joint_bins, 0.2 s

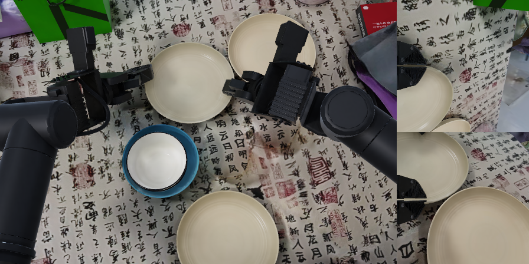R joints -32 -27 46 -85 -108 18 -52, 539 -72 29, 48 26 -84, -34 -82 -45, 4. L joints -38 21 -32 -62 50 44 -13, 615 103 29, 53 -56 -63, -34 -83 45, 5. Camera 157 66 872, 33 -6 -94, -16 -99 0

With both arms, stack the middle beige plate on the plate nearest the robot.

128 128 128 128 128 128 128 0 129 129 129 126 129 129 129 0
